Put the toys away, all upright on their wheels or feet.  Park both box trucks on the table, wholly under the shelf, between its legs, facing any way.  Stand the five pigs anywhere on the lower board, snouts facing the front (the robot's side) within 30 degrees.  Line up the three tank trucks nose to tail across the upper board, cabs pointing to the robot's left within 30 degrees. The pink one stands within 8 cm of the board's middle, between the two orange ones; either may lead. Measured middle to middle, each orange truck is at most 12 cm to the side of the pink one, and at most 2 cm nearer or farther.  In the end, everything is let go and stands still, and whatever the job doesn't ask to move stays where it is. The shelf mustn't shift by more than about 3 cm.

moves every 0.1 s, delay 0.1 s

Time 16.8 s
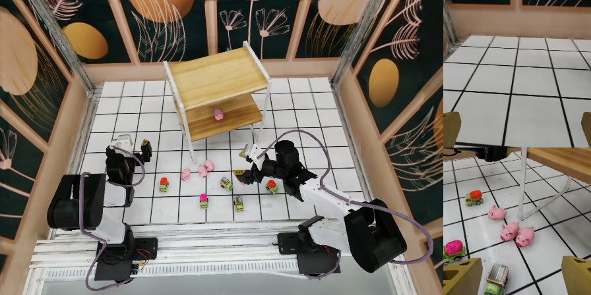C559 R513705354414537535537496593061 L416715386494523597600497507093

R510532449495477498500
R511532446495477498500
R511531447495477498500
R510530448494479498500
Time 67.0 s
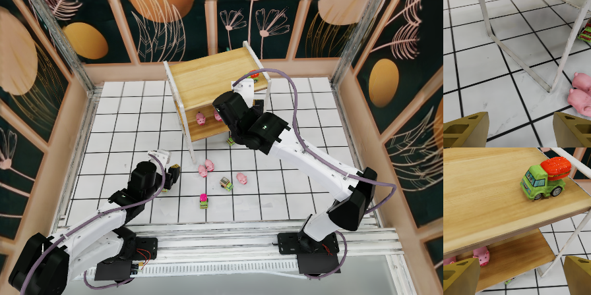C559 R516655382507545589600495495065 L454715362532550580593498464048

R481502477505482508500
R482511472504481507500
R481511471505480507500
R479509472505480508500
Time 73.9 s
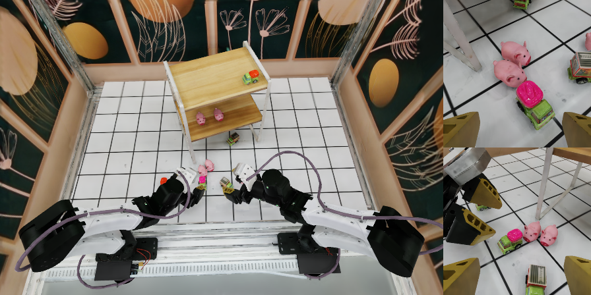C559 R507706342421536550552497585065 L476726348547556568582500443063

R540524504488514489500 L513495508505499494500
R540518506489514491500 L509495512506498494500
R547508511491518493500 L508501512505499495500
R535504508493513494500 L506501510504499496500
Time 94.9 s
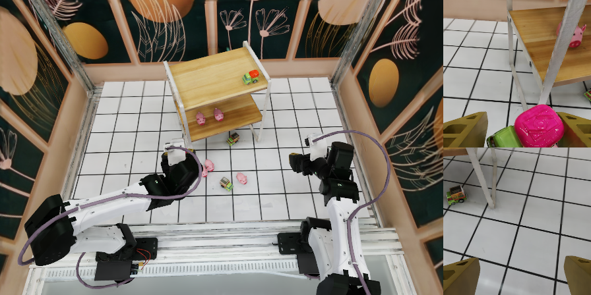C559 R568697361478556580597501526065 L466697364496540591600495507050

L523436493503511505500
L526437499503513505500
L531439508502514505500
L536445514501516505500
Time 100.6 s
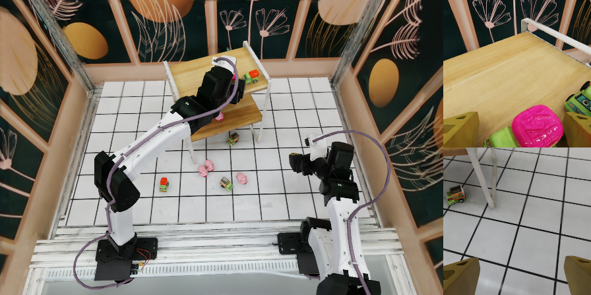C559 R568697361478556580597501526065 L507654405529534589595499469064

L499498499
L499498499
L499498499
L496498491
L492496483
L488494471
L484490459
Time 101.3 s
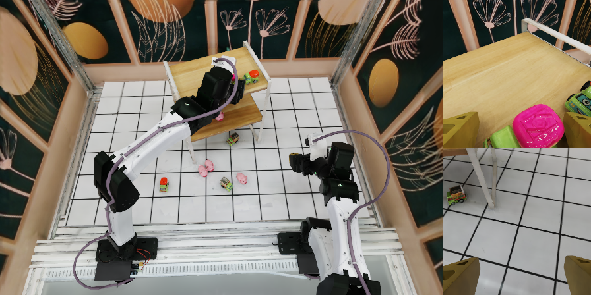C559 R568697361478556580597501526065 L507655405529534589595499469064

L483482451
L483481448
L483487460500497500500
L481498462498497501494
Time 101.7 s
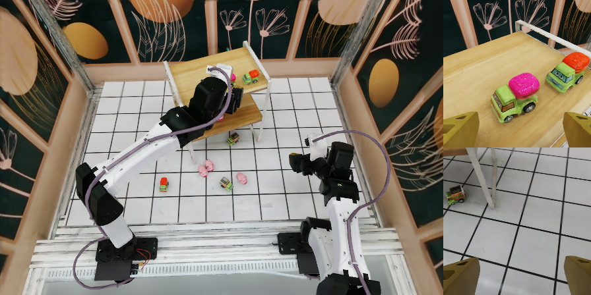C559 R568697361478556580597501526065 L505650393532532589594498466064

L479508460496497503494
L479515458494498505489
L480524461495499504492
L480534467495499504500
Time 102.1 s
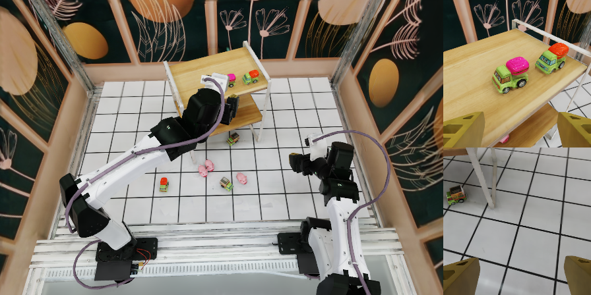C559 R568697361478556580597501526065 L502647381535531589593497464053

L480546471495499504500
L487535479497499502500
L489530482
L488528483501499497500
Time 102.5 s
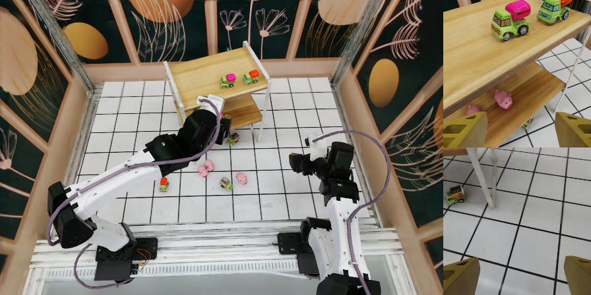C559 R568697361478556580597501526065 L498660373534538586593501462051

L486534481501500497500
L488526484
L489525487501500497500
L490527487501500496500
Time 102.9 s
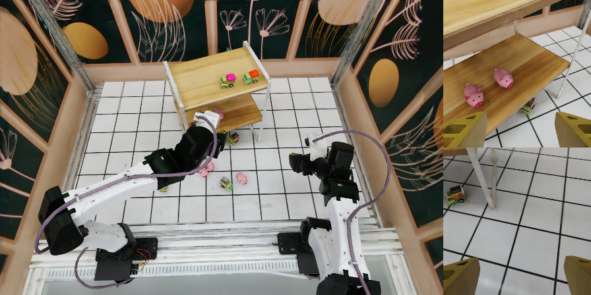C559 R568697361478556580597501526065 L495671369535540585592502461051

L487536485500501497500
L490530487
L491529488500502497500
L492529488500503496500
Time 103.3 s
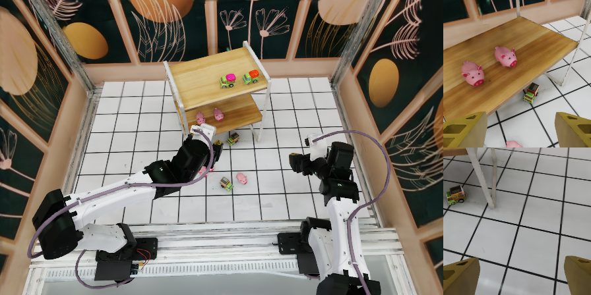C559 R568697361478556580597501526065 L491682366535540585592502461051

L489537487500503497500
L491530489500503497500
L491530490500503497500
L490529491501503496500
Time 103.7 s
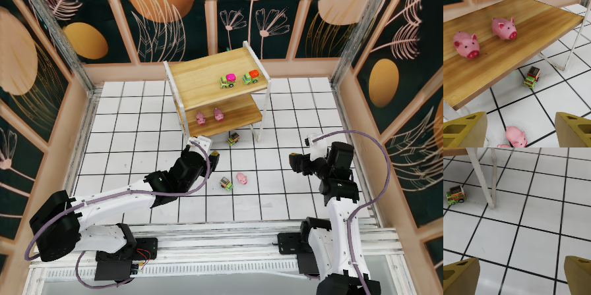C559 R568697361478556580597501526065 L489694364537542583591502459051

L486536492500503497500
L487530493
L489528494501502498500
L490531494501503498500
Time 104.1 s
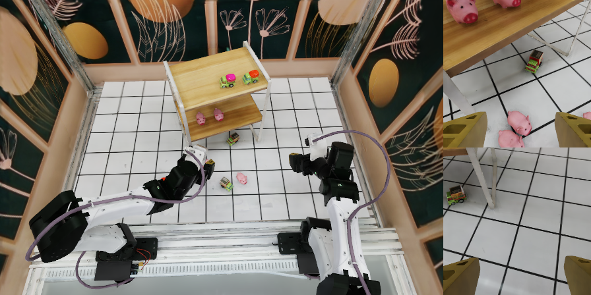C559 R568697361478556580597501526065 L485705362540542582590500457051

L487540493
L488537494
L492531495499503500500
L494522497500503498500
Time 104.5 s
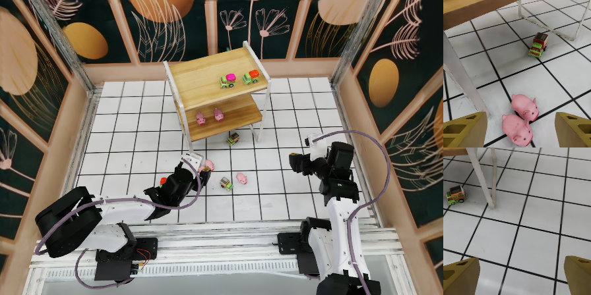C559 R568697361478556580597501526065 L481716360541543581589499455051

L494523497
L493523495
L494520495
L495513495
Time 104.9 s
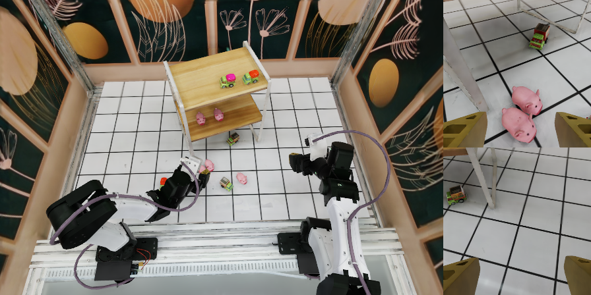C559 R568697361478556580597501526065 L480721361543542580589498454051

L496512497500502501500
L496513497
L495517498498502502500
L495518497498502502500
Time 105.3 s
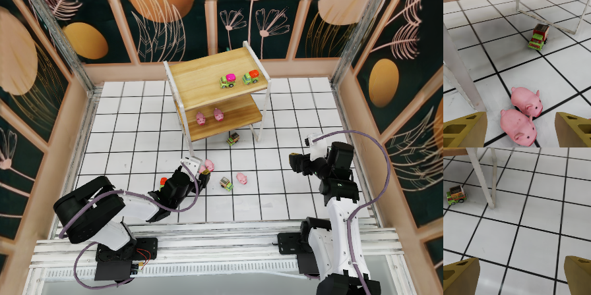C559 R568697361478556580597501526065 L481722361544540580588497453051

L495518497498502502500
L496515495498502502500
L495512494498501502500
L494509493
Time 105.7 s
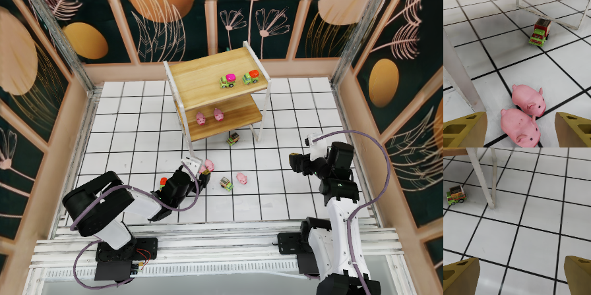C559 R568697361478556580597501526065 L481725363544541580588498453051

L493510493498501502500
L493510493498501503500
L493510493498501503500
L494509494498500503500
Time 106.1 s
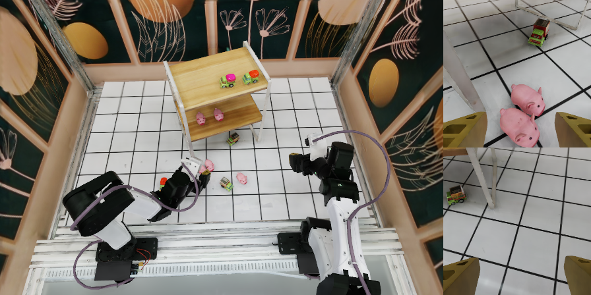C559 R568697361478556580597501526065 L481726362545541580588498452051

L496506497
L498503498
L499502498
L500502499
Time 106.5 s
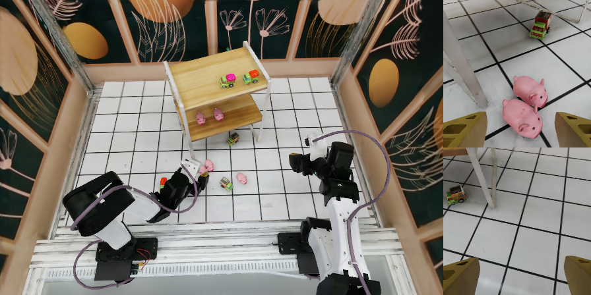C559 R568697361478556580597501526065 L480727361544542579588498452051

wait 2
L505509506500500500505
L508516512500499500505
L511521516
L514513521503499497500
L514501520506499493500
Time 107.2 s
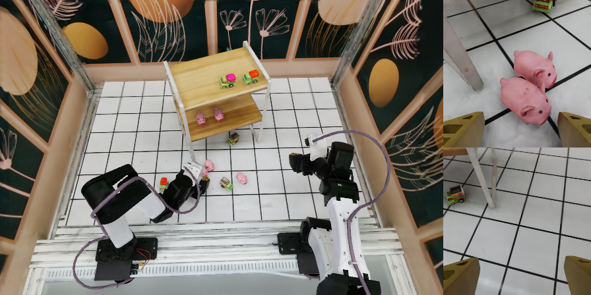C559 R568697361478556580597501526065 L479737361541549577588501452056

L513497516506499493500
L509495511505500494500
L506495509503500496500
L505495507502500497500
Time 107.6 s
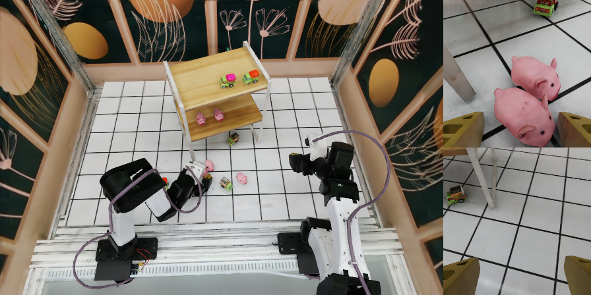C559 R568697361478556580597501526065 L482739364542545578588500453056

L504495507
L504495507502499498494
L504495506502499498494
L504495506502499498488
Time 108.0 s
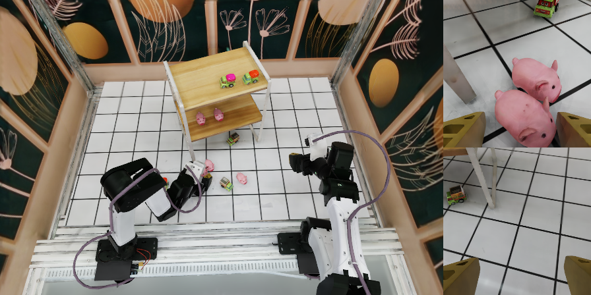C559 R568697361478556580597501526065 L482739365543545579588499453052

L503497504502499499488
L501498502501500499488
L500499501500500500488
L500499501500500500488
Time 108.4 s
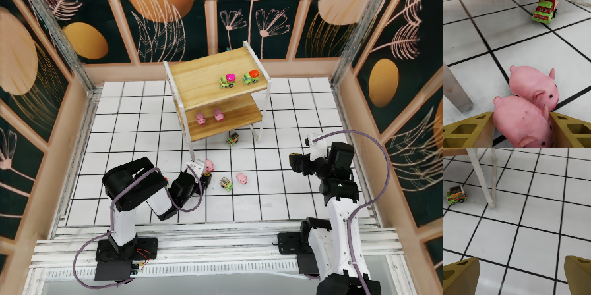C559 R568697361478556580597501526065 L483738366543543579588499453039

L500499500500500500488
L500499500500500500488
L500499500500500500488
L501499500500500500494
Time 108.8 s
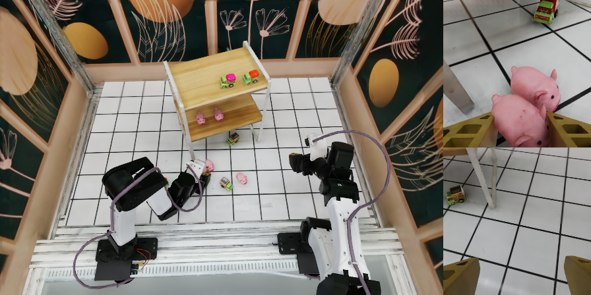C559 R568697361478556580597501526065 L483738366543543579588498453034

L501499500500500500494
L501499500500500500494
L500499499500500500504
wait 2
L500492499
L500484499
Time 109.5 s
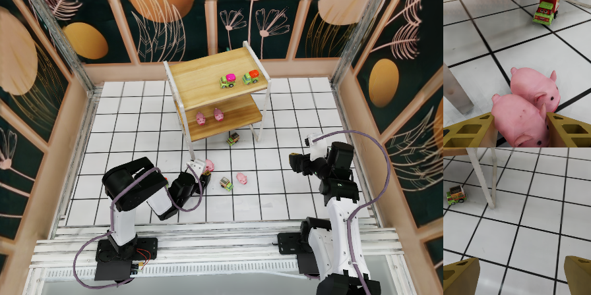C559 R568697361478556580597501526065 L483738366543543579588498453034

L499469498501500500500
L499460497501501500500
L511457494501501501500
L524460492
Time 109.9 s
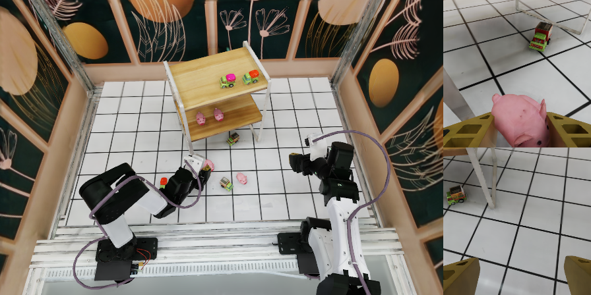C559 R568697361478556580597501526065 L483727367545538581588497453034

L538467493498500505500
L543472496497498506500
L538474507497496506500
L534473516497495505500
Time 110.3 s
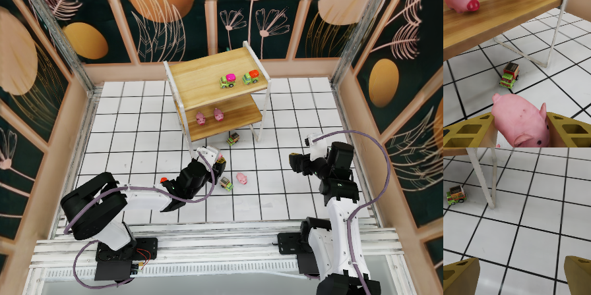C559 R568697361478556580597501526065 L500707366551533580585496447034

L527477528497495506500
L523482534497495507500
L514495532496496508500
L507505527496497507500
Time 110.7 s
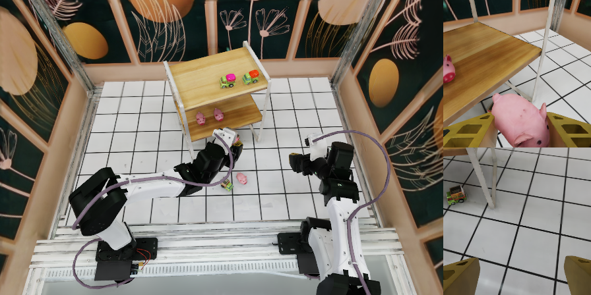C559 R568697361478556580597501526065 L512692374550529581586495449034

L504513519496498508500
L505516513496500507500
L506512511497500506500
L505510511497500504500
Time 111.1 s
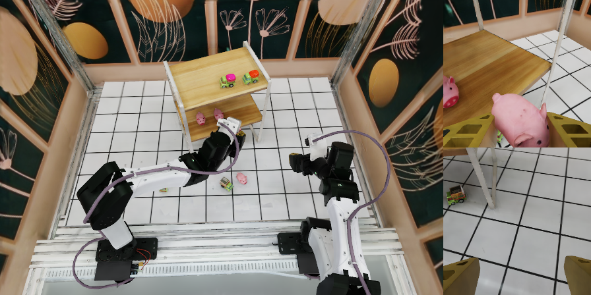C559 R568697361478556580597501526065 L514690380547531583587497451033

L505510511498500504500
L505511511497500504500
L505512511497501504500
L505512510498501503500
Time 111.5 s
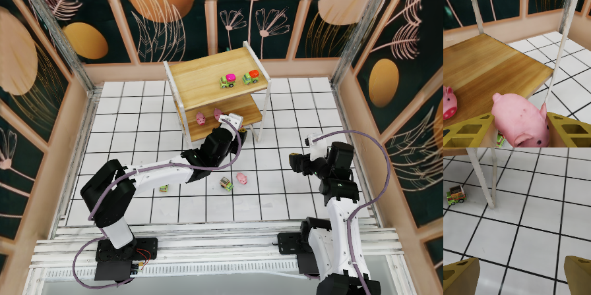C559 R568697361478556580597501526065 L515689382547532583588497452033

L503512507498500503500
L503513505498500503500
L503511504498500503500
L503510503498500503500
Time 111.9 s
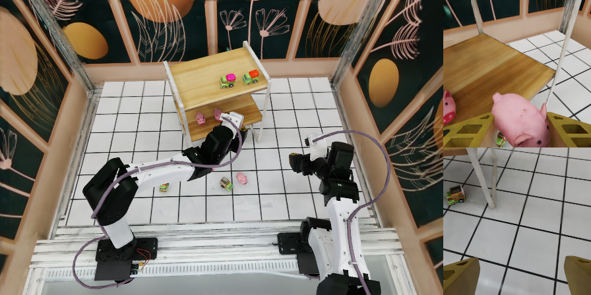C559 R568697361478556580597501526065 L515690384547532582587498451033

L502510503498500503500
L502512503498500503500
L501512502498500503500
L500508501
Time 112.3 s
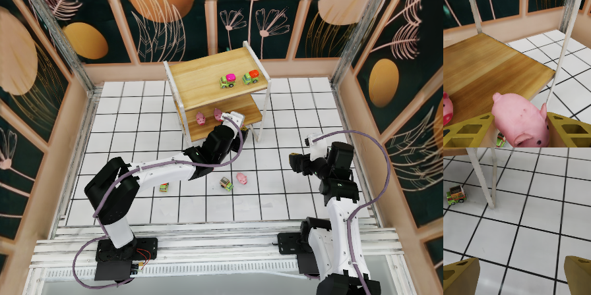C559 R568697361478556580597501526065 L516691384546533582587498451033

L500503501
hold
L500498501
hold
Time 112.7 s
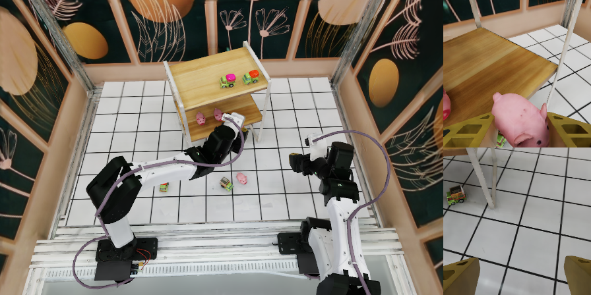C559 R568697361478556580597501526065 L516692385546535582587499452033

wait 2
L506502509500499499500
L511504518501498499500
L517506527501497499500
L520507531502496499500
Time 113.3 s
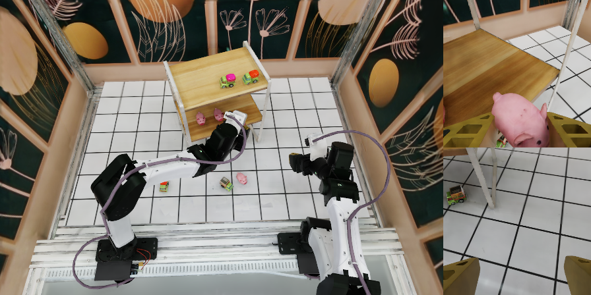C559 R568697361478556580597501526065 L518693388545535582588499452033

L519505531502496498500
L517504529502497498500
L510505523502497498500
L507505519502498499500
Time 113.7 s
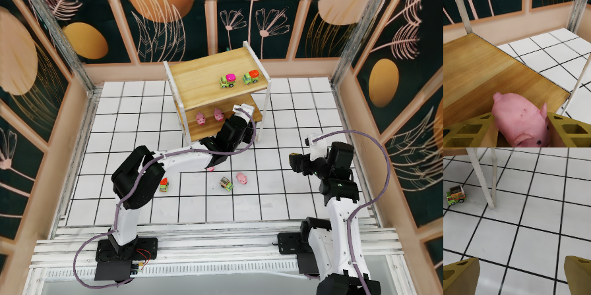C559 R568697361478556580597501526065 L525697398543534584589499455033

L504503510
L503499505
L501499502
L501499502
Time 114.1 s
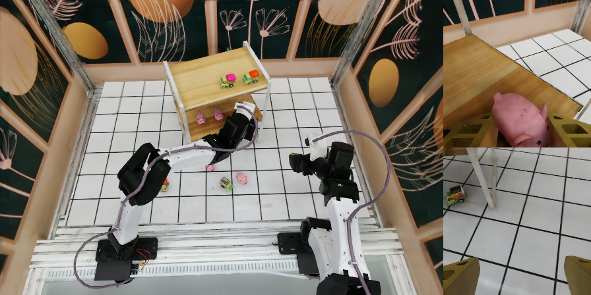C559 R568697361478556580597501526065 L526698401542534584590499455033

L501499502
L501499502
L501499502501499498528
L501499501501499498528
L500499501501499499517
hold
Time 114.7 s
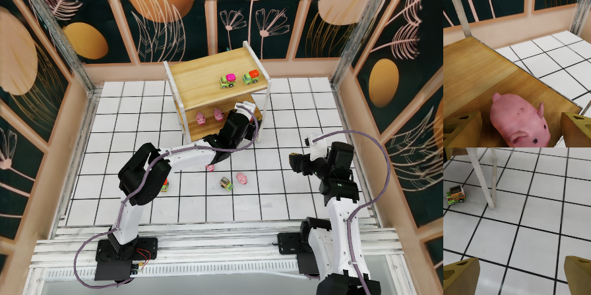C559 R568697361478556580597501526065 L527698401542533584590499455060

hold
hold
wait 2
L495499493
L491498486
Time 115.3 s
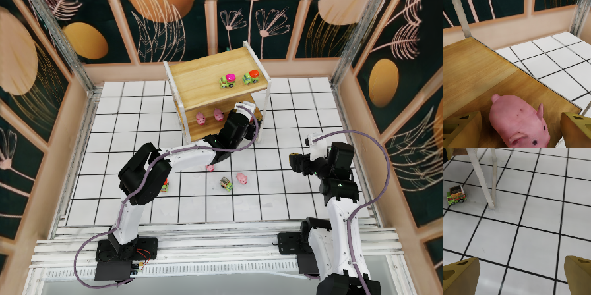C559 R568697361478556580597501526065 L527698401542533584590499455060

L485493474499498500500
L479488462497496502500
L483488466496496502500
L482484463494492502494
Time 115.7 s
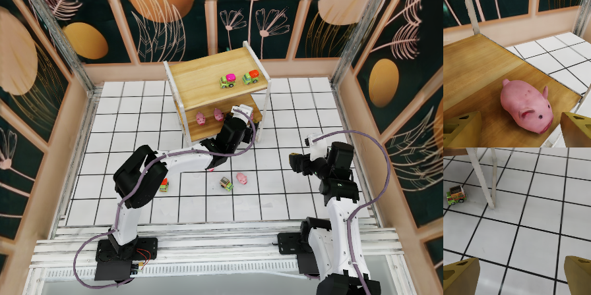C559 R568697361478556580597501526065 L523697397540532586591499458060

L476483461492487503494
L475487466492487504488
L468498466491484504490
L460511469489481505495
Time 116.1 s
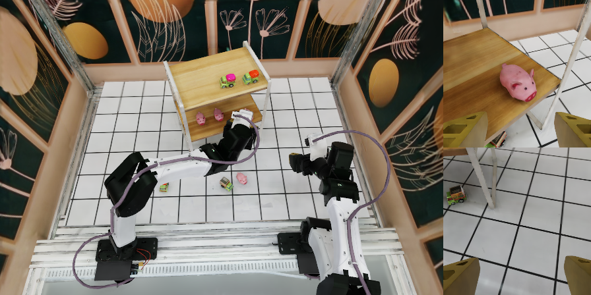C559 R568697361478556580597501526065 L521693388533536587594497466048

L461515474490483505500
L458521473490483505500
L457524472490483504500
L456524472490482504500
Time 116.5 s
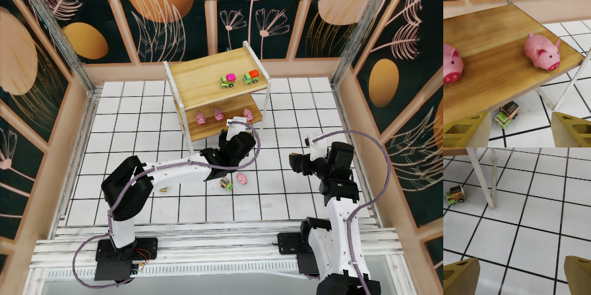C559 R568697361478556580597501526065 L515697383520543588598497479045

L457525472490482503500
L456527473491482503500
L454530472491482503500
L454533472491482504500
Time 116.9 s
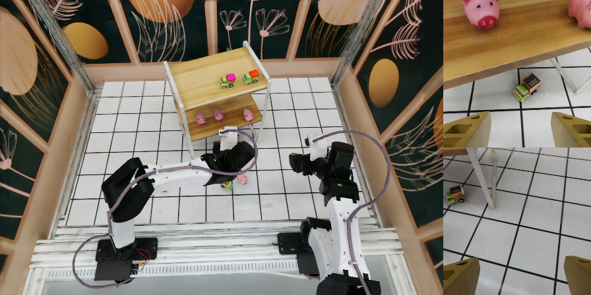C559 R568697361478556580597501526065 L506707377505551586600495497045

L456533473491482504500
L460531476492484504500
L464529479493487506500
L467530482493489508500
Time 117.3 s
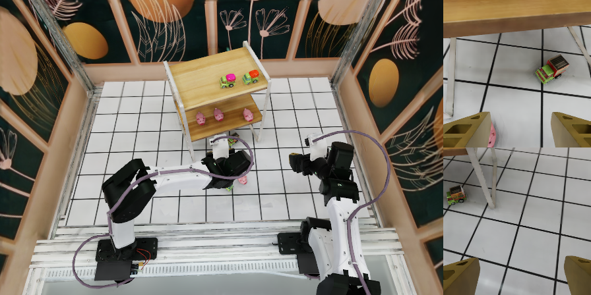C559 R568697361478556580597501526065 L499714372496557582599491511045

L469530484493490509500
L471528485493491509500
L472524486493492509500
L474521487494493509500
